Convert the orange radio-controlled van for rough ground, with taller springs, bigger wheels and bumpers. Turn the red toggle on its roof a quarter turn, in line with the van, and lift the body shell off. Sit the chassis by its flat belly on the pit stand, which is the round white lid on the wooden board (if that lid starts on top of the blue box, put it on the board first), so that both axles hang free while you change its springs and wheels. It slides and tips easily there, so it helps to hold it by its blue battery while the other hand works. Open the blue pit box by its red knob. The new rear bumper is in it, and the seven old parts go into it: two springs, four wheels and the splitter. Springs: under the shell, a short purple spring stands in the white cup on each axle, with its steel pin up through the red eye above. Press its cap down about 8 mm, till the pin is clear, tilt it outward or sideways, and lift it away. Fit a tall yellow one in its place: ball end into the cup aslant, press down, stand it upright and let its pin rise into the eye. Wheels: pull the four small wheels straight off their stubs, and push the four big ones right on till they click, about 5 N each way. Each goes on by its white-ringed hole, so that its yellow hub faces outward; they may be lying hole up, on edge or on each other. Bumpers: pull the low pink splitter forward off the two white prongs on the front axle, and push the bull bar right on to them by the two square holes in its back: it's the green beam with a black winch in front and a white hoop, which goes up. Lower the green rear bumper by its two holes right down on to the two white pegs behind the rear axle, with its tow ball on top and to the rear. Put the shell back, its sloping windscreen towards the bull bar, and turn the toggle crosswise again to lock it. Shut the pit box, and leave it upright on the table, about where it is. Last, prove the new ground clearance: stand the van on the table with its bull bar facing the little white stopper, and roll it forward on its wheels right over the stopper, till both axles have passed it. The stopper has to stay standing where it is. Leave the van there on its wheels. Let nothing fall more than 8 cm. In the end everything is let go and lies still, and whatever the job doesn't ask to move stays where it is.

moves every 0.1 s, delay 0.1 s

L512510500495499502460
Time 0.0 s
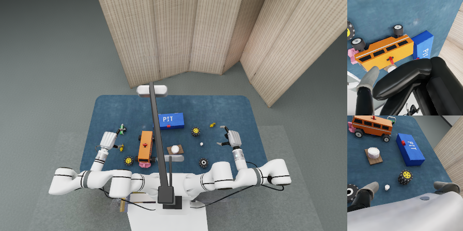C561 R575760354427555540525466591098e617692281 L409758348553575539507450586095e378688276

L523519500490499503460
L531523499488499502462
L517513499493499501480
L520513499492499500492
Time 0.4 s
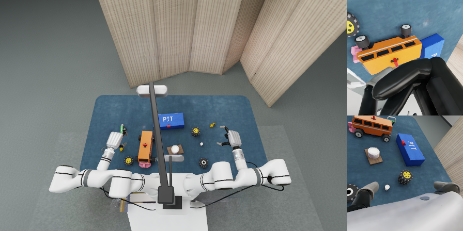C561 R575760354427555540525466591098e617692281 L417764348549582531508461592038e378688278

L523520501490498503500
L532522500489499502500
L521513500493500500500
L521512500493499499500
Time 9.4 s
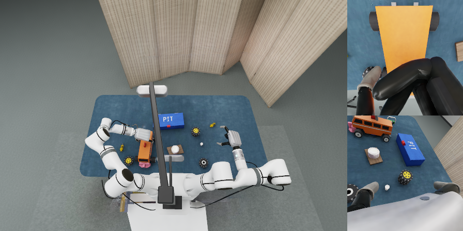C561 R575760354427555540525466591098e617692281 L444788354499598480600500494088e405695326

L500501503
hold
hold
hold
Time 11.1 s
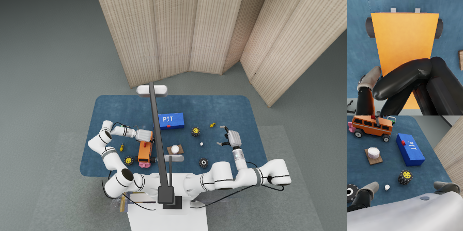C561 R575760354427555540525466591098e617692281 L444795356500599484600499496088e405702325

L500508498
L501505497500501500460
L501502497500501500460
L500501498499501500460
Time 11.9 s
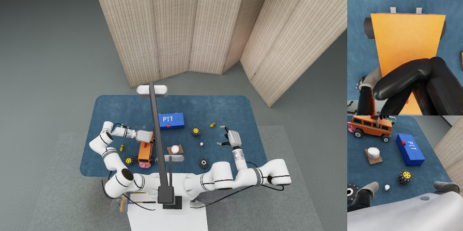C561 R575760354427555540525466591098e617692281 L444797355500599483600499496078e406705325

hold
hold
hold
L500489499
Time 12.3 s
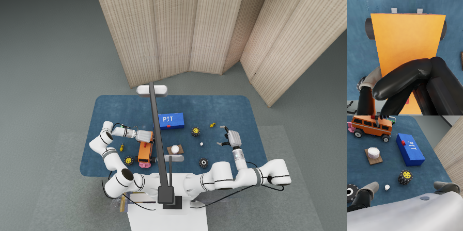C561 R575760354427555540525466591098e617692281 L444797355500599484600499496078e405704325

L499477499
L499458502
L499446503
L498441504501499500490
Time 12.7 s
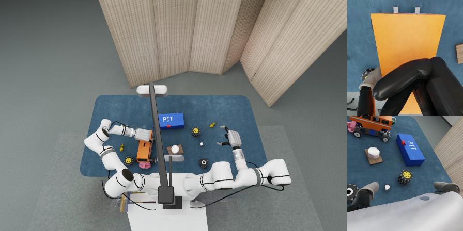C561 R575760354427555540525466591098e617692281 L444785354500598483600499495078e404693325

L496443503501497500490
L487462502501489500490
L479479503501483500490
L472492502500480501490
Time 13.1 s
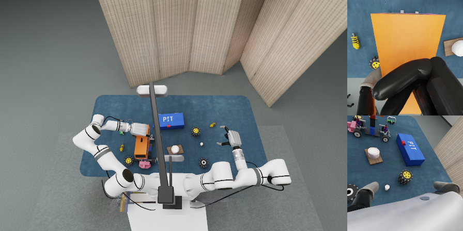C561 R575760354427555540525466591098e617692281 L441767355502599484600499505078e401675320

L472492503500480500490
L469496502500480500490
L466500502500480501490
L464505502500480501490
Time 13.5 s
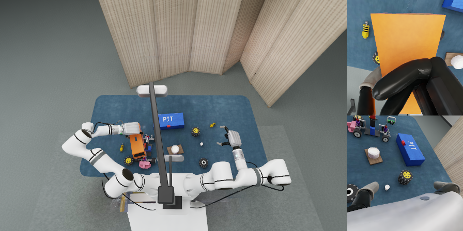C561 R575760354427555540525466591098e617692281 L429765356506599484594499533078e396669312

L464507502500481500490
L474506501500487500490
L475507501500489500490
L470510502501487500490
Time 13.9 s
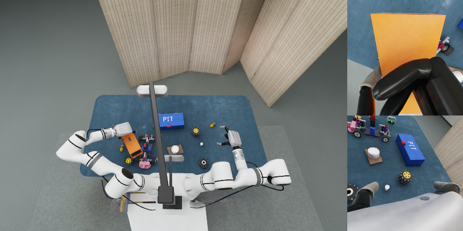C561 R575760354427555540525466591098e617692281 L417767356509599486585500553077e391670306

L470511502501487500490
L471511501500487500490
L469511503500486500490
L469512502500487501490
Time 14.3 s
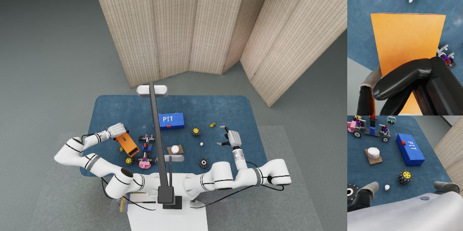C561 R575760354427555540525466591098e617692281 L405772356512599488573499568077e388673303

L470512502500487500490
L468512502501486500490
L469511501501486500490
L470511501500487500490
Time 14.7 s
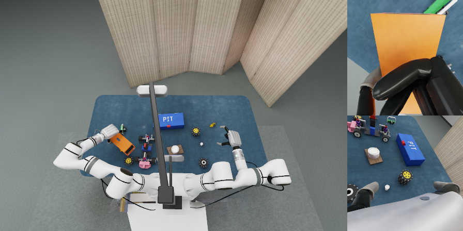C561 R575760354427555540525466591098e617692281 L392777356514599490559500581077e385678299

L468512503500486500490
L469512502500487500490
L470512501500487500490
L468512502501486500490
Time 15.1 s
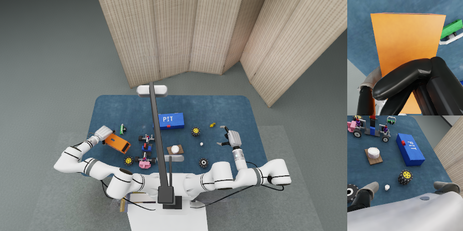C561 R575760354427555540525466591098e617692281 L380782356515599493543500590077e383683297

L469511502501487500490
L469511502500487500490
L468512502500486500490
L469511502500487501490
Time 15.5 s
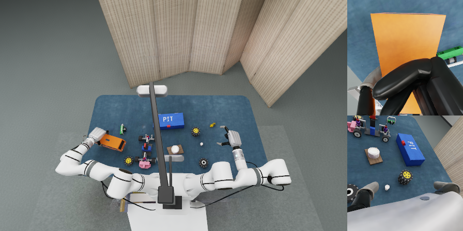C561 R575760354427555540525466591098e617692281 L367787356517599496525500597077e381689295

L469511501500486501490
L467511502501485500490
L470511501501487500490
L473511501500489500490
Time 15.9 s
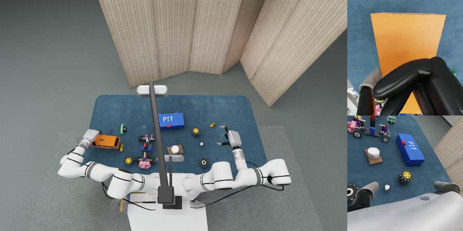C561 R575760354427555540525466591098e617692281 L354792356517599499506500600077e381695293

L476510502500489500490
L478509501500491501490
L483507501501493500490
L485505501501494500490
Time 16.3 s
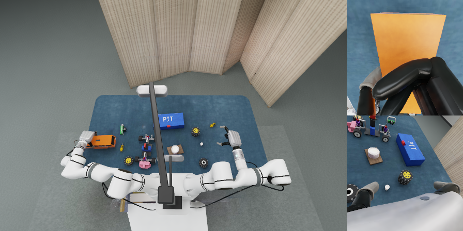C561 R575760354427555540525466591098e617692281 L346796356517599501492500600077e381700293

L491503501500496500490
L495504501
L497506502
L498508500
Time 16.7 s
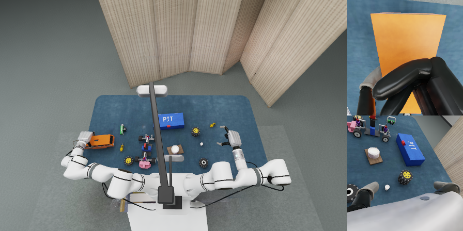C561 R575760354427555540525466591098e617692281 L342798357517599502488500599077e382704293

L498507499500499501490
L498505500
L498504501
L498504500
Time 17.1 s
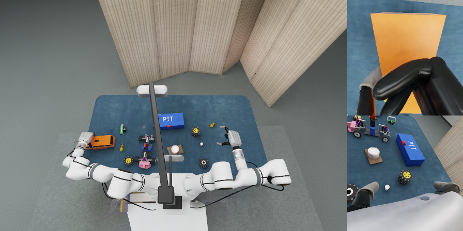C561 R575760354427555540525466591098e617692281 L342801357516599502487500599077e382707293

L499503499
hold
L500501500500500500523
L500501500500500500523
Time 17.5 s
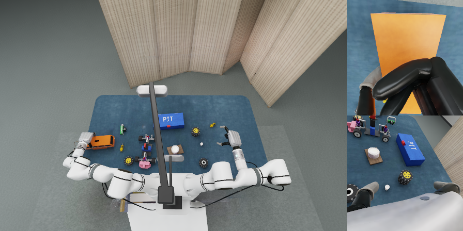C561 R575760354427555540525466591098e617692281 L342801357516599503487500599077e383708293

L500500499500500500518
L499500499500500500506
hold
hold
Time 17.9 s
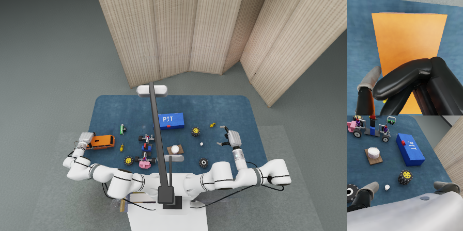C561 R575760354427555540525466591098e617692281 L342801357516599503487499599088e383708292

hold
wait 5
L500491500
L501483501
L500476504
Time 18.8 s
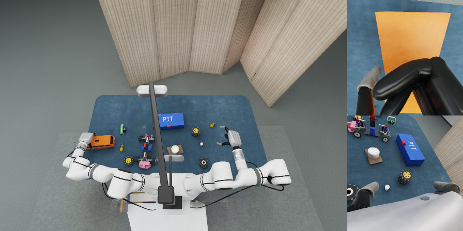C561 R575760354427555540525466591098e617692281 L342800356516599502487500599088e382706292

L502477505
L515482505502502501500
L528485506503504503500
L537486507503504502500
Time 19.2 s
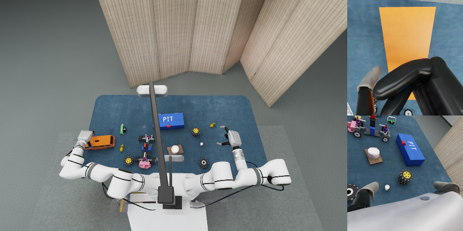C561 R575760354427555540525466591098e617692281 L346793357513599503490499600088e381696292

L525489506502502500500
L525491506503503501460
L529492506503506504460
L537492507504506502482
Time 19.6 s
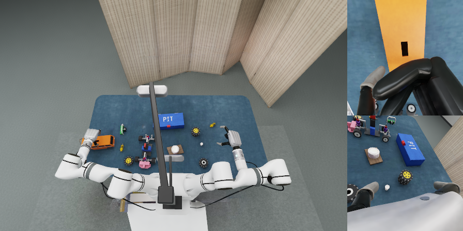C561 R575760354427555540525466591098e617692281 L358789358510599505497495600062e380689291

L524493505503504502500
L526495506504505502500
L530496507504507505500
L538496508505508504500
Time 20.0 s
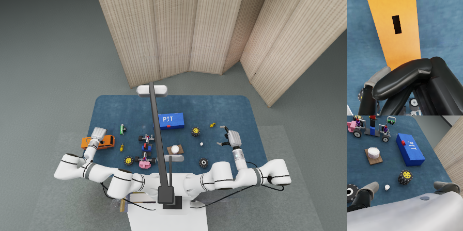C561 R575760354427555540525466591098e617692281 L367788360505600508504492600052e380688290

L527497506503505502500
L527498507504506502500
L531498508505508505500
L540499509505509504500
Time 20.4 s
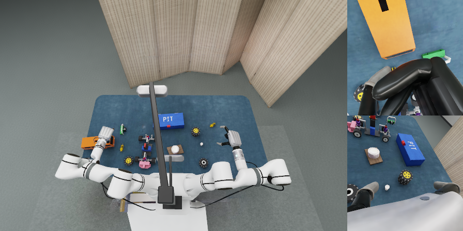C561 R575760354427555540525466591098e617692281 L379787362500599513515487598052e380689291

L528498507503506502500
L527498507503507503500
L531498508505509506500
L540500508505510505500
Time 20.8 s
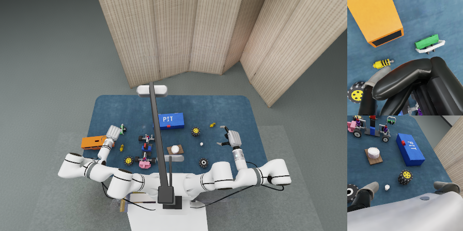C561 R575760354427555540525466591098e617692281 L393787365494598519528484594052e381693293

L528499506503506503500
L528498507503506503500
L531498508505508505500
L540499508505510504500
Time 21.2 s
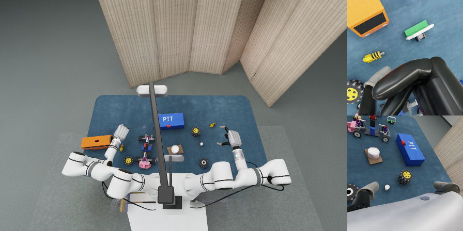C561 R575760354427555540525466591098e617692281 L405787367489596525540481590052e382697296

L527499506503507503500
L527499506503507503500
L532499507505509505500
L540499507505510505500
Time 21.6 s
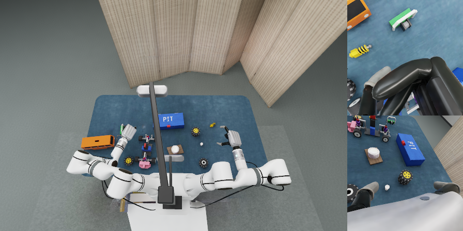C561 R575760354427555540525466591098e617692281 L417787370486594532551480583052e384702299

L527499505503507504500
L527499505503507503500
L531500507504508505500
L539500507505510505500
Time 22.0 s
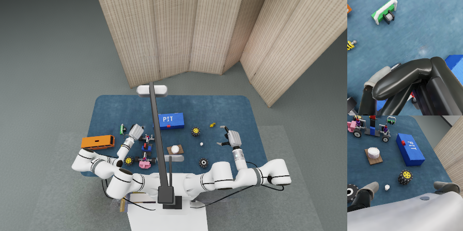C561 R575760354427555540525466591098e617692281 L429787372483591538562479576052e387706303

L527499506503507504500
L526499506503507504500
L531499507504508505500
L539500506504510505500
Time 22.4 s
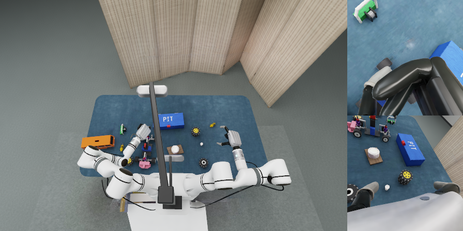C561 R575760354427555540525466591098e617692281 L441787374481587545571480567052e391710308

L527500505503507504500
L526500506503507504500
L531500507504508505500
L539499507505510506500
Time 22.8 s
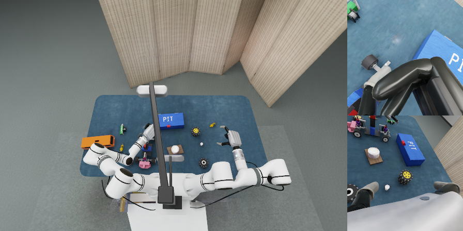C561 R575760354427555540525466591098e617692281 L453787377481583552580482558052e395713312

L527499505503507504500
L526499505503507504500
L531500507504509506500
L539500507504510506500
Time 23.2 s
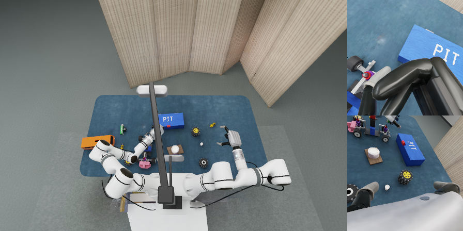C561 R575760354427555540525466591098e617692281 L465787379481579558587486547052e401715317

L526500505503507504500
L525503505504508504500
L527506507505509506500
L529506505504509506500
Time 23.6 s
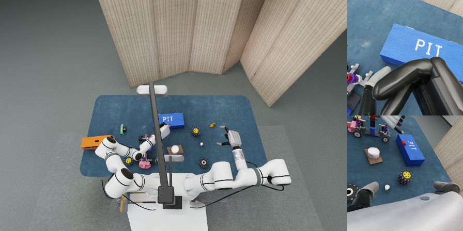C561 R575760354427555540525466591098e617692281 L476788382483574565593490536052e408717322

L519504504503506504500
L513507504503506503500
L510510503503506504500
L508511502502505504500
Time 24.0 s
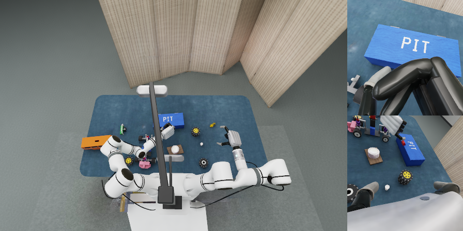C561 R575760354427555540525466591098e617692281 L483791383485570570596494527052e413719325

L507509502501504503500
L505507502502504503500
L505506502502504502500
L505506502502503502500
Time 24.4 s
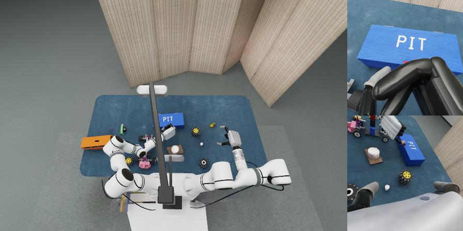C561 R575760354427555540525466591098e617692281 L485794384486568572598497522052e416720325

L505505502502503502500
L505505501501503502500
L503503501
L502501500
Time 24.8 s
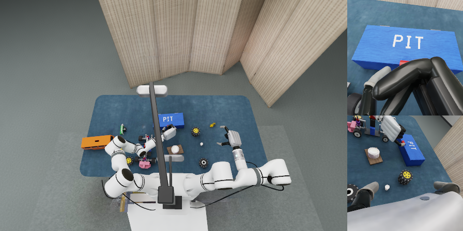C561 R575760354427555540525466591098e617692281 L487796385487566574598499518052e418721326

hold
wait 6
L500503504
L499506507
L498507508
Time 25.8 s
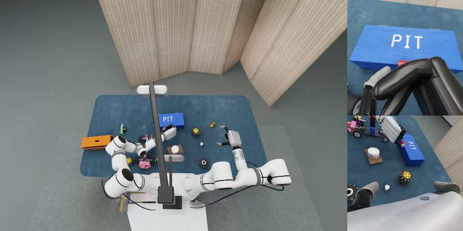C561 R575760354427555540525466591098e617692281 L487797386487567574598499518052e419722326

L498506507
L499505506
L499504505
L499504505
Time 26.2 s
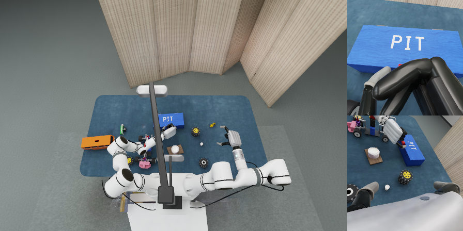C561 R575760354427555540525466591098e617692281 L486800389487566574598499518052e421723326

L499504505
L500502503500500500495
L500500501500500500495
L500499501500500500495
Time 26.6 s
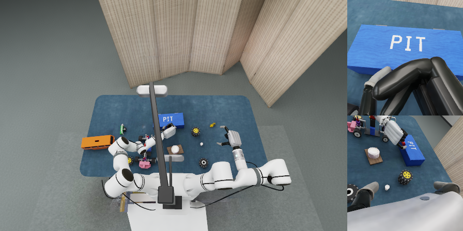C561 R575760354427555540525466591098e617692281 L486801390487567574598499518049e422724325

L500499501500500500495
L499499501500500500495
L499500501500500500495
L499500501501500500495
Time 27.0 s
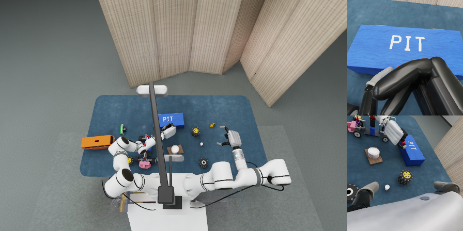C561 R575760354427555540525466591098e617692281 L486801390487567573598499517040e422724326

L499500500501500500495
L500500499500500500495
L500500499500500500495
L499500501500500500495
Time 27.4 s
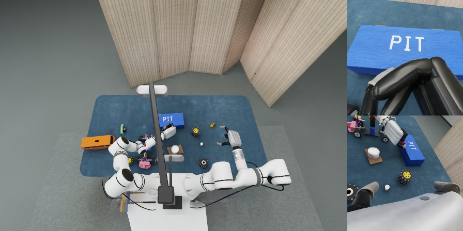C561 R575760354427555540525466591098e617692281 L486801390488566574599499517031e422724325

L499500501500500500495
L500500500500500500495
L500500500500500500495
L500500500500500500495
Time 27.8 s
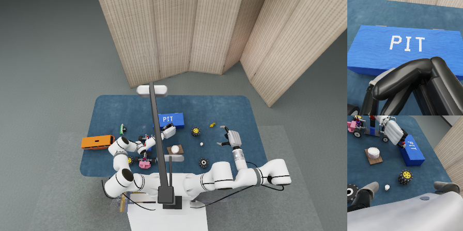C561 R575760354427555540525466591098e617692281 L486801390487566574599499517026e422724325

L500500500500500500495
L500500500500500500509
hold
hold
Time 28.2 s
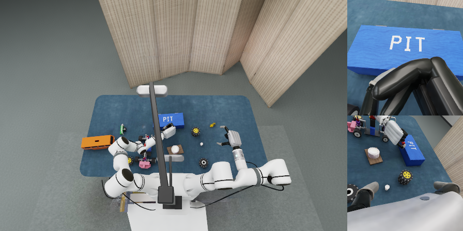C561 R575760354427555540525466591098e617692281 L486801390487566574599499517026e422724326

hold
L500483504
L500467507
L500460515
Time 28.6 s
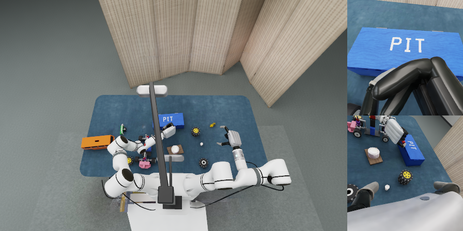C561 R575760354427555540525466591098e617692281 L486799390487567573599500517026e421722326

L499462520
L499465526
L499467530
L498473532
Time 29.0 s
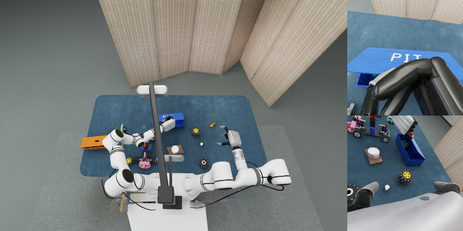C561 R575760354427555540525466591098e617692281 L485783398488567573599500517026e418709331

L498477534
L499485524
L499490525
L499491529
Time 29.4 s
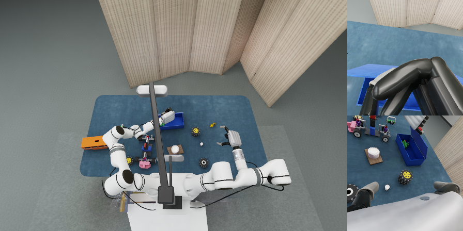C561 R575760354427555540525466591098e617692281 L484776410488567573598499518026e421703333

L499492525
L499496520
L500498519
L500499517
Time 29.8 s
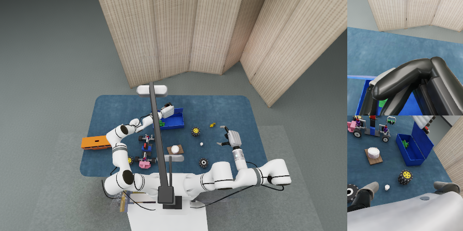C561 R575760354427555540525466591098e617692281 L483774419488567573598499518026e426704335

L500499514
L501499510
L501500508
L501500508
